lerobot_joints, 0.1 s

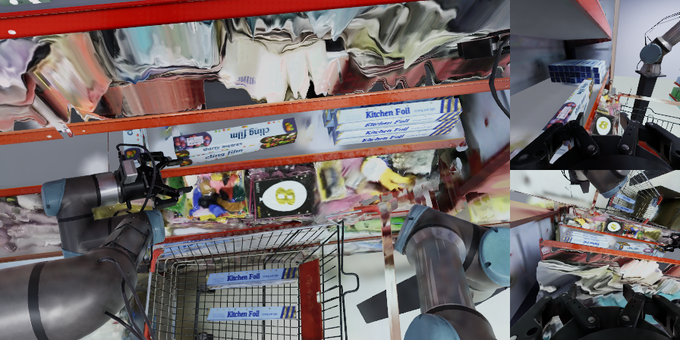R joints 42 -132 94 -76 -68 -34, 321 -391 543, 53 -2 -85, 14 99 7, 87. L joints 74 -56 119 -173 -154 -113, 503 131 102, -10 -90 -41, -99 11 0, 72. Camera 58 162 1226, 32 -16 -94, -45 -89 0
{"right_j1.pos": 42.1, "right_j2.pos": -131.7, "right_j3.pos": 94.1, "right_j4.pos": -76.1, "right_j5.pos": -67.5, "right_j6.pos": -34.1, "right_grip.pos": 100, "left_j1.pos": 74.1, "left_j2.pos": -56.3, "left_j3.pos": 118.5, "left_j4.pos": -173.0, "left_j5.pos": -153.7, "left_j6.pos": -112.7, "left_grip.pos": 82}

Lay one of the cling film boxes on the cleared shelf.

{"right_j1.pos": 42.1, "right_j2.pos": -131.7, "right_j3.pos": 94.1, "right_j4.pos": -76.1, "right_j5.pos": -67.5, "right_j6.pos": -34.1, "right_grip.pos": 100, "left_j1.pos": 73.6, "left_j2.pos": -54.0, "left_j3.pos": 113.6, "left_j4.pos": -167.9, "left_j5.pos": -154.6, "left_j6.pos": -109.9, "left_grip.pos": 82}
